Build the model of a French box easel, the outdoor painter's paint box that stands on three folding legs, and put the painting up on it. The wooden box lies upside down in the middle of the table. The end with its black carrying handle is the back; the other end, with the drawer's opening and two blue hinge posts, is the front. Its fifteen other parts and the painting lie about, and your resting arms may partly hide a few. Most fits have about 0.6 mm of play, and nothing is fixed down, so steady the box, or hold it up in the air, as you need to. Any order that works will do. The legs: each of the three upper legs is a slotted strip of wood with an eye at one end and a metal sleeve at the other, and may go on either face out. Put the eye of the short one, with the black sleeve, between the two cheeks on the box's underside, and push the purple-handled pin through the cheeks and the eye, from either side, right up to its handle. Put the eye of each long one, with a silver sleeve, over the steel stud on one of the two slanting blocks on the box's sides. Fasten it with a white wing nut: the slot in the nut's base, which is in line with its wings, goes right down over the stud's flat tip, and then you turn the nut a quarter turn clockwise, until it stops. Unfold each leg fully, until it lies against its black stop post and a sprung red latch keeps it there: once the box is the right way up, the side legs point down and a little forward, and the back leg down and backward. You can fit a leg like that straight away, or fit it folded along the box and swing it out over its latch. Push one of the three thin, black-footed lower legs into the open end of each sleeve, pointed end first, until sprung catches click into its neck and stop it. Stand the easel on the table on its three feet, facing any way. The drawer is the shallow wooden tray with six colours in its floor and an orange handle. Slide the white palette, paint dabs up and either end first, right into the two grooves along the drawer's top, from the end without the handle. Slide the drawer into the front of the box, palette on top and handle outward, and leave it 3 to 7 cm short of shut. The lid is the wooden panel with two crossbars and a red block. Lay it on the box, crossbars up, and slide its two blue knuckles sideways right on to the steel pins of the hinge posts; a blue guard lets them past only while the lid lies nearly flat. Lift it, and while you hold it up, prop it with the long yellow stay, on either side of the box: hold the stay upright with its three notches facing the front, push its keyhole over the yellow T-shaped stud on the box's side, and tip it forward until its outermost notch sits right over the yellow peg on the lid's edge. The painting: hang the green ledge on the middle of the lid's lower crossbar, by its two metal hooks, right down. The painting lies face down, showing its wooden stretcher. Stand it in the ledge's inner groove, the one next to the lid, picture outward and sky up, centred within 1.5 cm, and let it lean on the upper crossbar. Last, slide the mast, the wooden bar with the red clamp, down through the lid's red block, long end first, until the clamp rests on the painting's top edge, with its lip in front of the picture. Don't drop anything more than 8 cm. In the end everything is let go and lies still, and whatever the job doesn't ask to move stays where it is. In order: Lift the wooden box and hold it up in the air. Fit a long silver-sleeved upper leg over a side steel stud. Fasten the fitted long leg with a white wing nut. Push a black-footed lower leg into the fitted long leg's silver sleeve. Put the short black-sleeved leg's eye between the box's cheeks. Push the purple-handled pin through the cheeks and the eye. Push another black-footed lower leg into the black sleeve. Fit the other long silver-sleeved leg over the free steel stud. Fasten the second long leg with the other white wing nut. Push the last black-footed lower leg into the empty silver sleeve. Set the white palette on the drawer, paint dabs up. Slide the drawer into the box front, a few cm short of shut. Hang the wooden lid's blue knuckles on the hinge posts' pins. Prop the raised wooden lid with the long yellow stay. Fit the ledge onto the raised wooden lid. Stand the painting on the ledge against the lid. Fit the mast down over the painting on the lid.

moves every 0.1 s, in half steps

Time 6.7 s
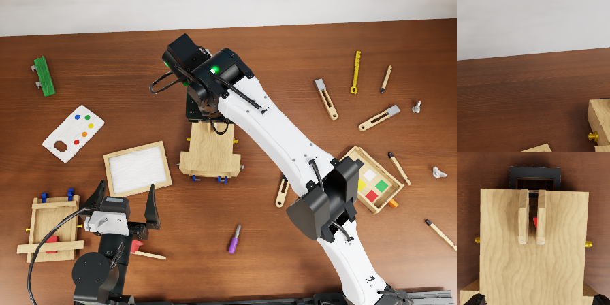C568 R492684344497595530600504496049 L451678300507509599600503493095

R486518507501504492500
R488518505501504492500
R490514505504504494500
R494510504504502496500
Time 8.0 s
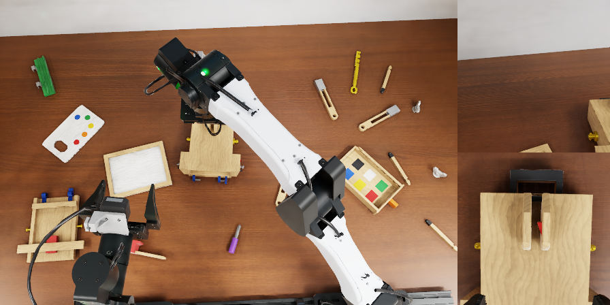C568 R490686344501595531600500495049 L451678300507509599600503493095

R500504500
hold
hold
hold
R503528510 L492510501484496501460
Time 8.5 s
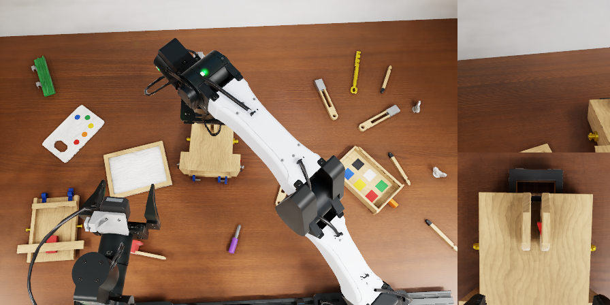C568 R490687345501595531600500495049 L451679300507510599600503493085

R506554520 L484522501468492502460
R513572519 L478518500462490501460
R515560519 L472502500466488501478
R516552523 L472500500466488501489
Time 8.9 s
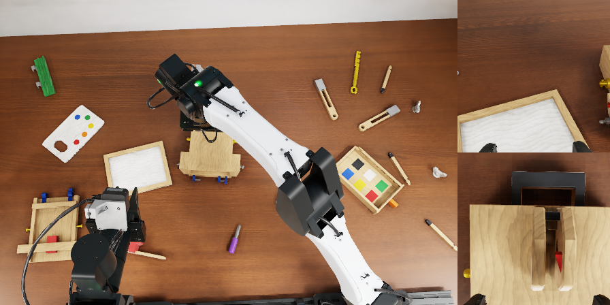C568 R488702347502595530600499495049 L448686299502536593600502497035

R518552527 L474502500464488501500
R517536519 L476502500464488501500
R517526511 L474500500464488501500
R515520507 L472500500464488499500
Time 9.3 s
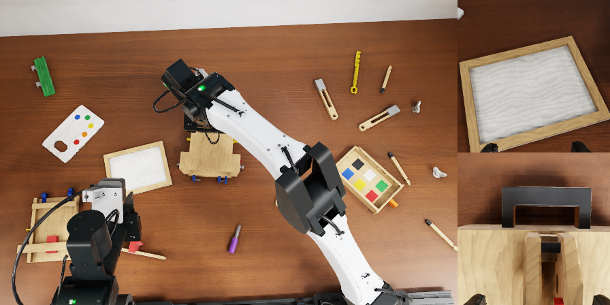C568 R489708349501595531600500495049 L445691297498560580600501501034

R511520507 L470500500464486499500
R513516507 L472500498466488499500
R514512505 L474500498466488499500
R514508505 L474498498466488497500
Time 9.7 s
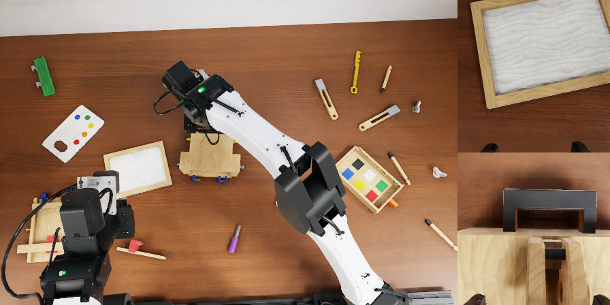C568 R489710350501595531600500495049 L441695295495579561600501507034

R514508505 L474498500466488497500
R512506505 L474498500466488497500
R512506505 L474500500466488497500
R510506503 L474502500463486495500
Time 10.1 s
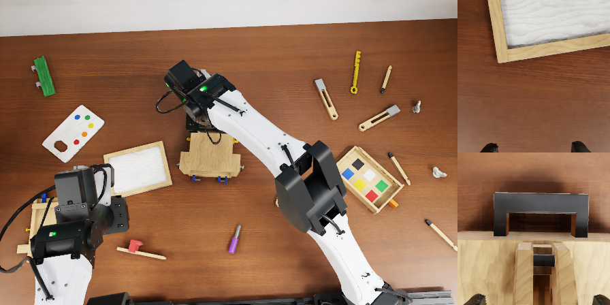C568 R491710350502595531600500495049 L438698292495593537599500513034

R504504502 L474500500465486495500
L474500500465488495500
R496498498 L476500500472488496500
R498498498 L478498504478490498500
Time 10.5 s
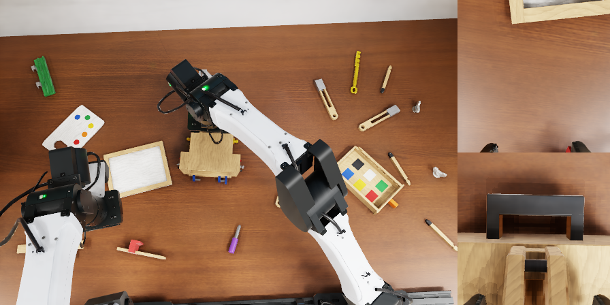C568 R491711350502595530600500495049 L436700290498599515598499518034

L482500503482492497500
L482500503484492499500
L482502501482492497500
L482502501482492497500
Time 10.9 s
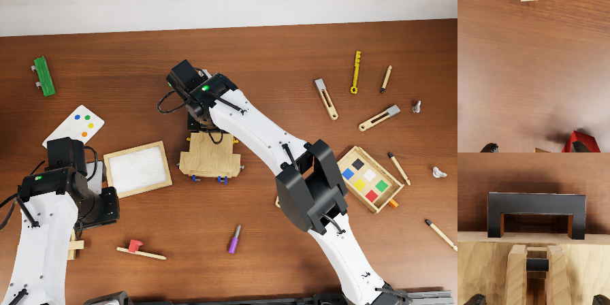C568 R491711350501595530600500496049 L434702289501600502598499521034

L484500505490494501500
L489496509
L491492509
L489492509
R498496500 L491492509
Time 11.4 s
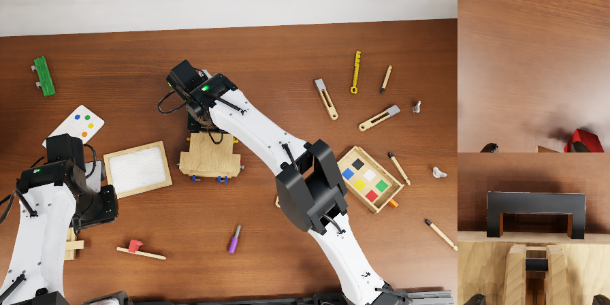C568 R491711350501595530600500496049 L434702289501600499597499522034

R498496500 L491492509
L492496505
R498496500 L494498502
R498496500 L496500500
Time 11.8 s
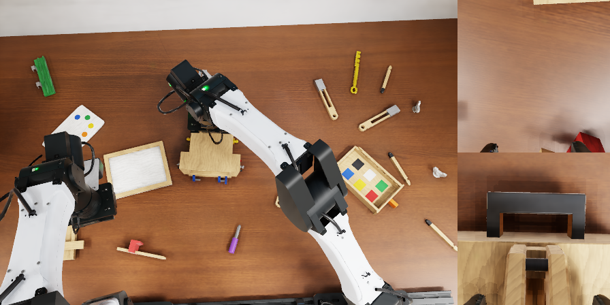C568 R491711350501595530600500496049 L433702290500600500597500523034

R498496500
hold
hold
R498496500
R500496500500502500460
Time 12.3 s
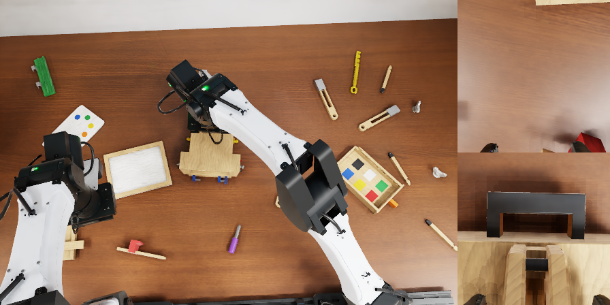C568 R491711350501595530600500496038 L432702290500600500597500524034

R500496502500502500460
R500496502502502500474
R498496504502502502479
R500496502502502500479
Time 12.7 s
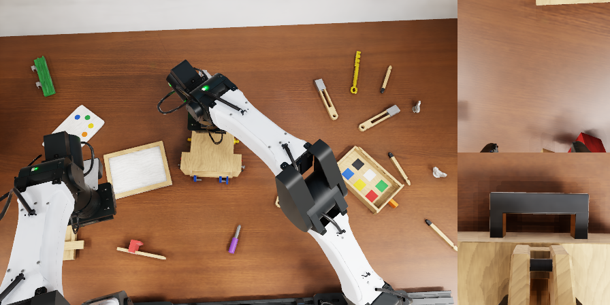C568 R491711350501595530600500495022 L432702290500600500597500524034

R500496502502502500479
R500496502
R500496504
R500496502
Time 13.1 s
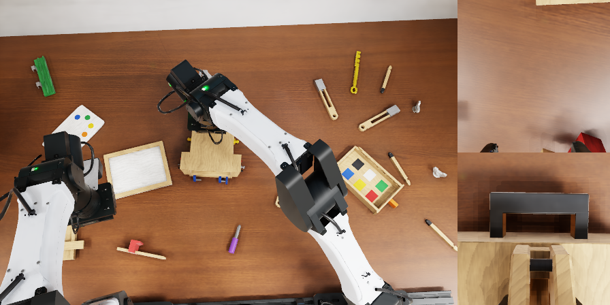C568 R491711350501595530600500495022 L432702290500600500597500524034

R500496502
R500496502
R500496504
R500498504
R500496504
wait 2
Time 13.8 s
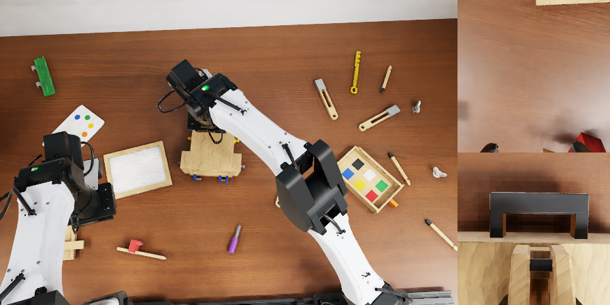C568 R491711351502595531600500494022 L432702290500600500597500524034

hold
hold
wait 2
R500478498 L518470521505510492506
R500456498 L535440539509522485506
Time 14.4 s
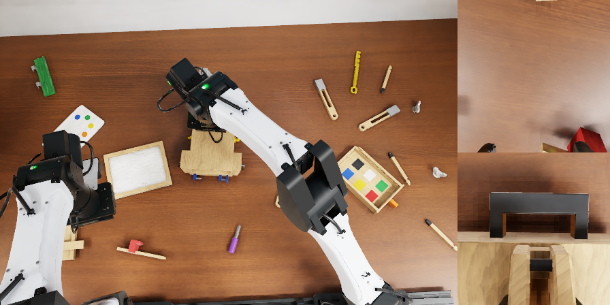C568 R492708350503595530600499494022 L433699290501600499597500523037

R488448507503486508490 L549430558517530481500
R479456516507474514490 L561436564520538476500
R481470509503472512490 L555460544514532479500
R482468505505466514490 L561462539514534477500
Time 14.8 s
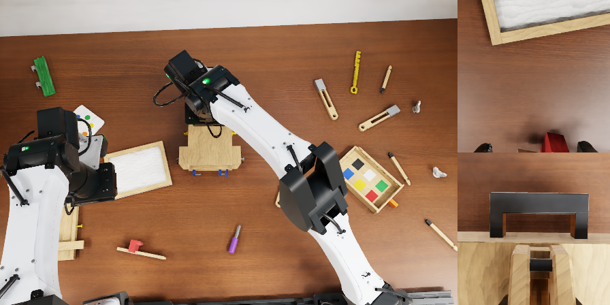C568 R489704352497594533600502503022 L438689299509599507599491510039

R480464506507462517490 L567456539514538475500
R486464501507466515490 L559462536512532479500
R487464493507462515490 L563460537514534479500
R485468493509458517490 L571456535516538477500
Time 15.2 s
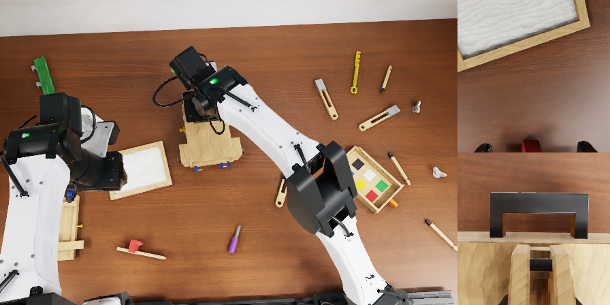C568 R485702355484592537598509519022 L445683304518598511598482496039

R489472491507464514490 L562464527514532479500
R491472489509462511490 L566460529516534477500
R487470491513458515490 L572456529516538477500
R491472489511466513490 L564462525512532479500
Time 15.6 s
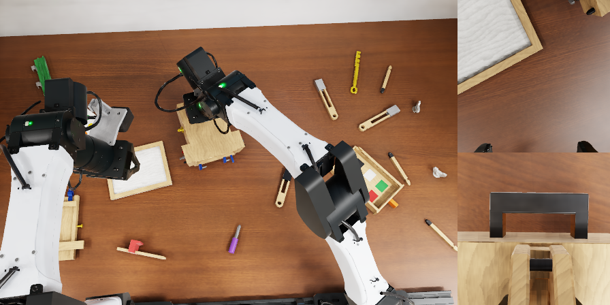C568 R483700356474588539593512535022 L452676309528595516595475481039

R495468484513462511490 L570460523514534479500
R493466485517460513490 L576456522516538477500
R493470485513466511490 L565464517514532479500
R497468482515464511490 L571460517516534477500
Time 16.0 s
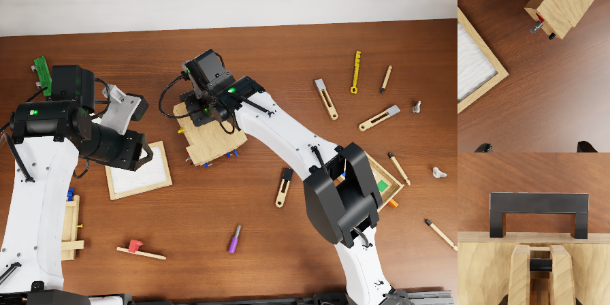C568 R482698356464584541586512550022 L459671313537591518589470467039

R494468480519460513490 L579456516516538475500
R496472480515466511490 L569464513514532479500
R498468476519464511490 L577470510514532479500
R496466476523460512490 L589474513516536477500
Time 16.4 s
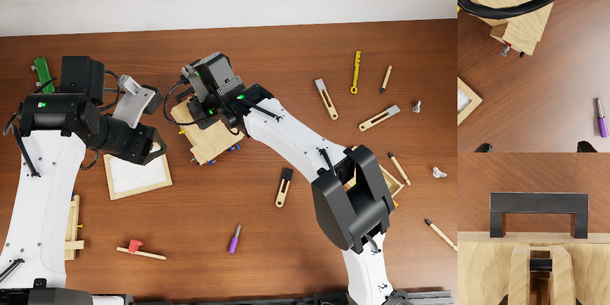C568 R481697355455578544577510563022 L468666315546587518582466453039

R500470476517466509490 L577478512514530479500
R502468474521464508490 L553484506509522483500
R500466472527462510490 L530488500505514490500
R503466464531458510490 L526490502505512492500
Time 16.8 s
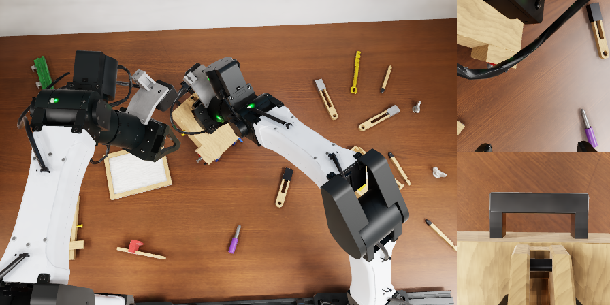C568 R481694353446571545567504574022 L473665317552584517576464447039

R505464460533454510490 L524492500505510492500
R507464457535454507490 L524492500505510492500
R508466453537454507490 L518494499504508494500
R508468449539456507490 L512498499502504496500
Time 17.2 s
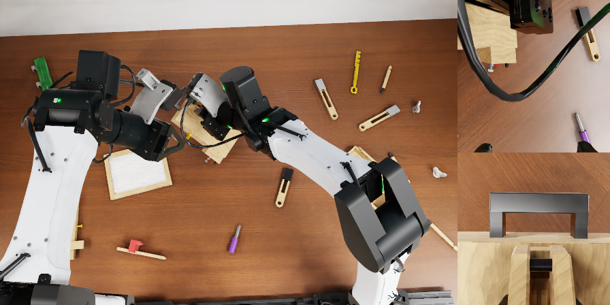C568 R482691349435560547552490585022 L475664317555582517573463443039

R510470445539456507490 L506500500
R512470443540456505490
R516470443542458503490
R515470439544458503490
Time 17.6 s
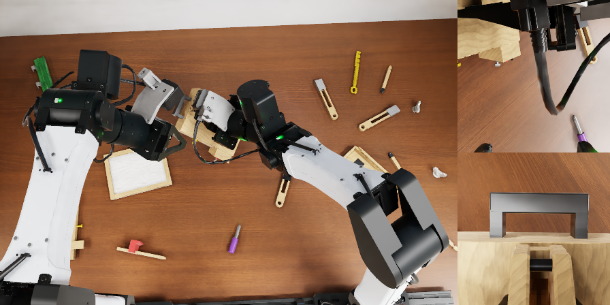C568 R485688344426549546538473589022 L476664317556581517573462443039

R517472437544460503490
R519474432544460503490
R521476430544462503490
R521476428546462502490
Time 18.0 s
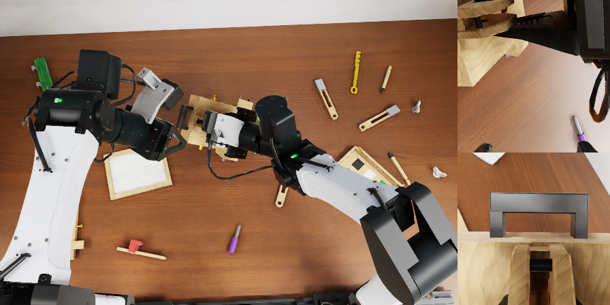C568 R488684336419538545525453585022 L476664317556581517573463442039

R520478426546464502490
R522482426546466501490
R521486430540470499490
R519488438536472499490
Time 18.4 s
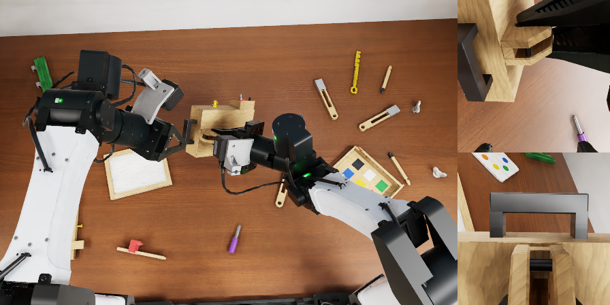C568 R491682328414528542516436576022 L476664317556581517573462443039

R516488447530476502490
R512490451526480502490
R510492453520482500490
R511492457518484501490
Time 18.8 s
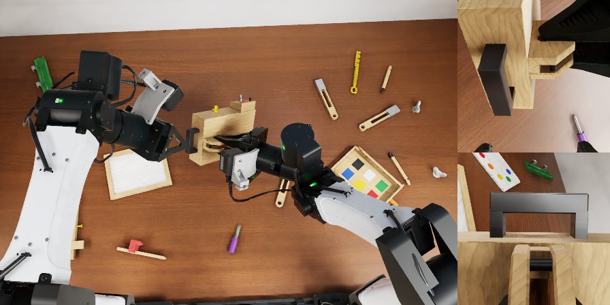C568 R492681324411524539511428569022 L476664317556581517573462443039

R511490459518484501490
R511492461518484501490
R511494463518486501490
R510494467514488503490
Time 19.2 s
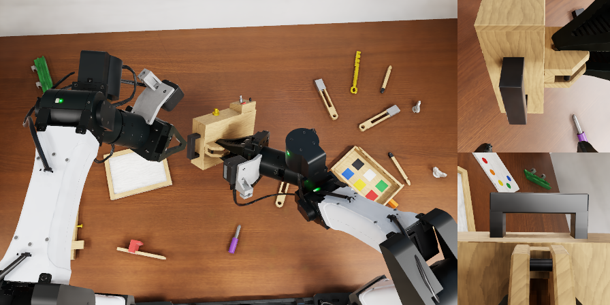C568 R493681321410521538509424564022 L476664317556581517573462443039

R508496473508490501490
R506496477506490502490
R506496477504492502490
R506496477504492502490
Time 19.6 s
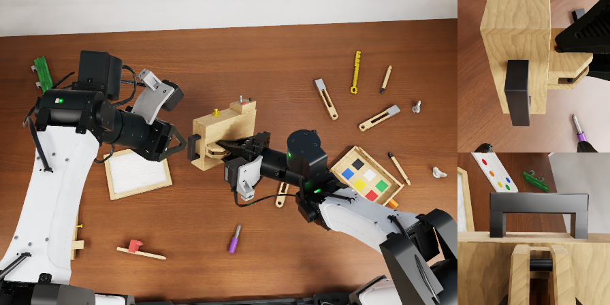C568 R494681320410521537508423563022 L476664317556581517573462443039

R506496477504492502490
R503496482504492502490
R501498488502494502490
R502500494
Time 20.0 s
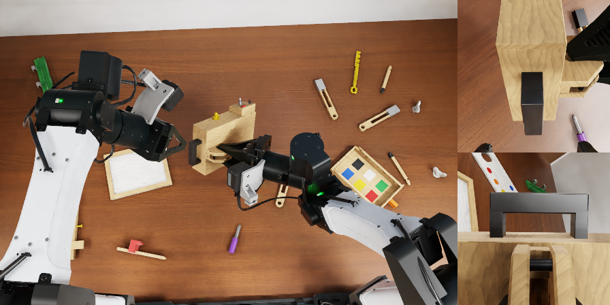C568 R494680318408519534507422562022 L476664317556581517573462443039

hold
hold
hold
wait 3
L508514503
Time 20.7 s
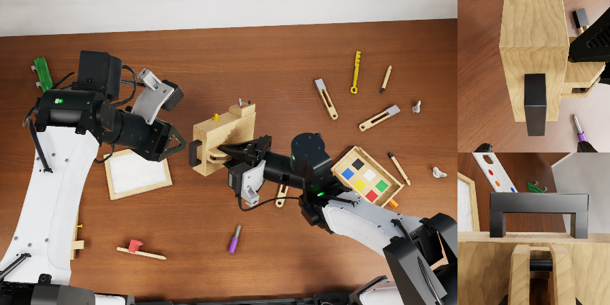C568 R494680318408519534507422562022 L476664317556581517573463443039

L519530507
L526540504
L524540502494498500500
L516528501494496500500
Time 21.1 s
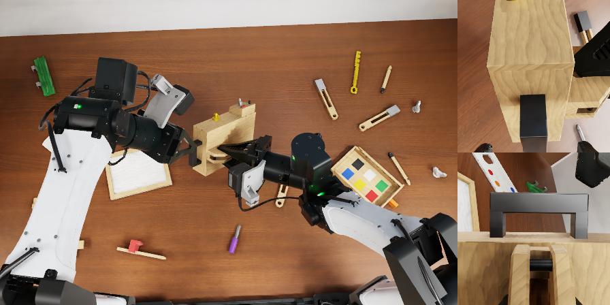C568 R494680318408519534507422562022 L480670318556581517572463442039

L512524503496496500500
L510522505
L506516502
L506516502
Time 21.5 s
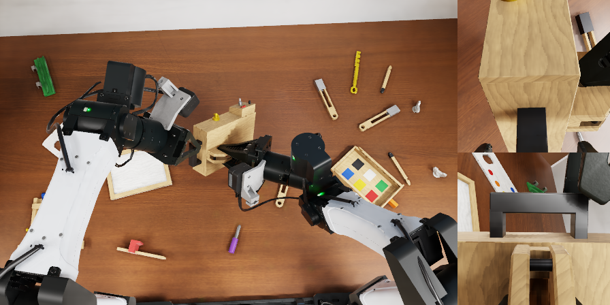C568 R494680318408519534507422562022 L482673318556581518573463443039

L508518503
L508518503
L508518503
L506518506
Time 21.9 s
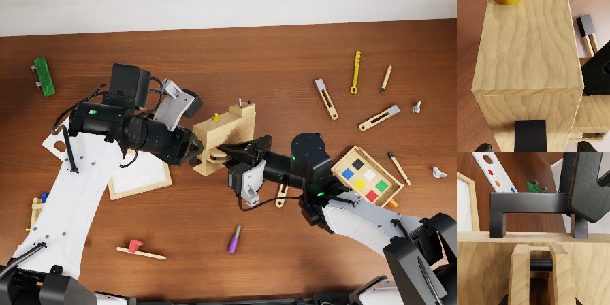C568 R494680318408519534507422562022 L483674319556581518573463442039

L508520503
L504518504
L502516502
L500512502
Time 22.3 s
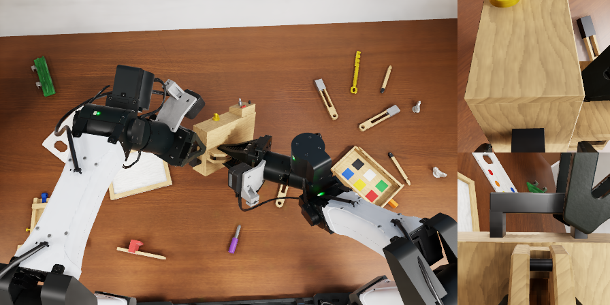C568 R494680318408519534507422562022 L484675319556581518573463443039

L500512502
L500512502
L500510504
L500510502
L500510502
L500508502
L500506502
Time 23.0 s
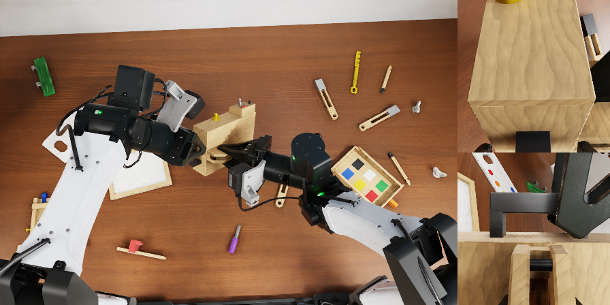C568 R494680318408519534507422562022 L484676319555581517573462443039

hold
hold
hold
L500500500500500500460
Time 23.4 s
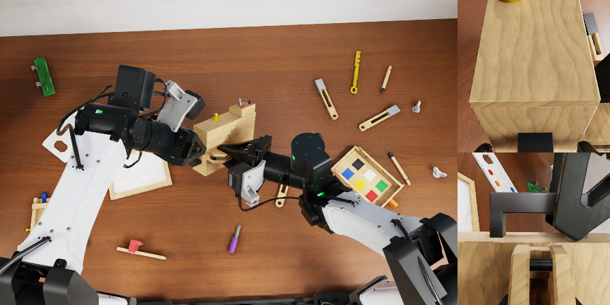C568 R494680318408519534507422562022 L484677319555582517573462443027

L500500500500500500460
L500500500500500500485
L498500500500500500486
L498500500500500500486
hold
L500500500
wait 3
R500500500500500500527
R498500500500500500527
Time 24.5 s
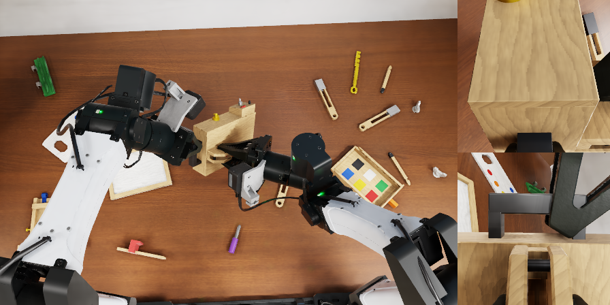C568 R494679318408518534507421561037 L484677319555582517574463444014

R500500500500500500521
R500506500 L502492500
R498508500 L504490500
R498506500 L504490500
R519502493 L504490500
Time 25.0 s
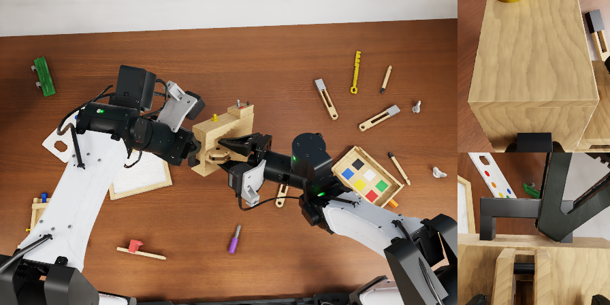C568 R494679318408518534507421561048 L484678319554583517574463444014

R535500485 L504490500
R545496481 L504490500
R526498478 L504490500
R520502476498494498500 L502492500
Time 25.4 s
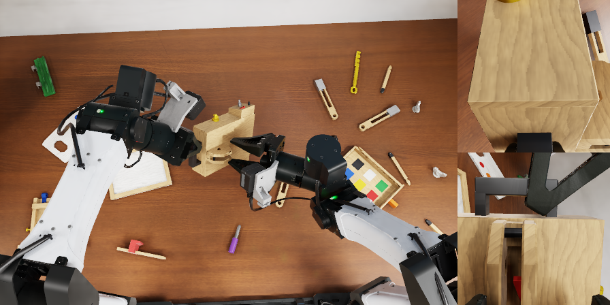C568 R501677317409518537509421560048 L484678319555582516574462444014

R520506476498494498500 L502492500
R522502478 L500494502
R519502481498494500500 L500494502
R514506479496494500500 L500494502
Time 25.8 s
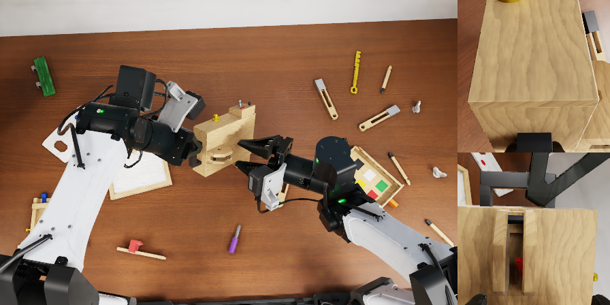C568 R504677316409518537509420560048 L484677319555582516573462444014

R514506479496494500500 L500494502
R514506479496494498500 L500494502
R513506481496494498500 L500494502
R507506483498494500500 L500494502
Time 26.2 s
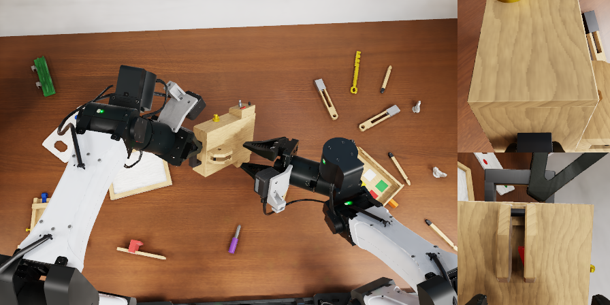C568 R507676315409518537508420560048 L484677319555582516573462444014

R503508486496494500500 L500494502
R499510486496494500500 L500494502
R499508488496494500500 L500496502
R499508488496494500500
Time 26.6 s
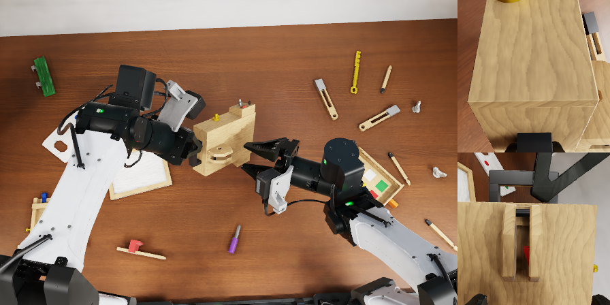C568 R507676314409518536508421560048 L484677319555582516573462444014

R499508490
R499510492
R500508494
R500506496
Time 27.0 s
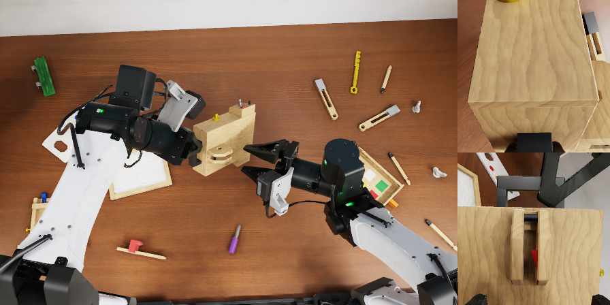C568 R507677313408518534507421561048 L484677319555582516573462444014

R500504500
hold
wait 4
R512500529497510492500 L494496500494490498490
R526498556497518486500 L488492503488482495490
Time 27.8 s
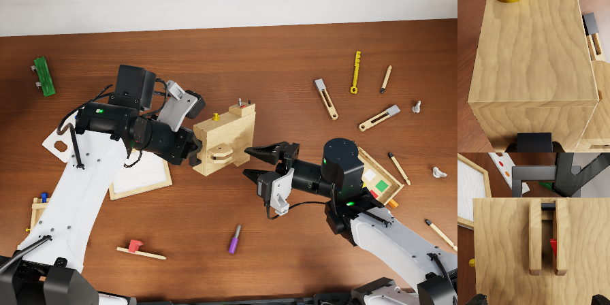C568 R508680313409523534505425566048 L484677319555582517574461445014

R532480582503524484500 L484490503483476493490
R535468598511526481500 L482492503479472492490
R538476599508526479500 L482496503477468492490
R537484597508526477500 L484498503477468490490
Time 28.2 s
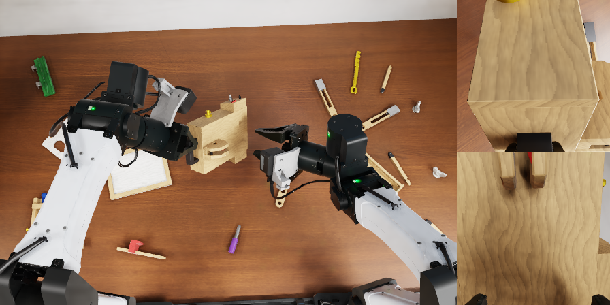C568 R514680326416535543505427569048 L482675319556581517579455457014

R541488595508526475500 L484500503475468490490
R547490595506526473500 L482498501473468490490
R547490589506524473500 L484500503475470490490
R553492586506522471500 L484502503475468490490
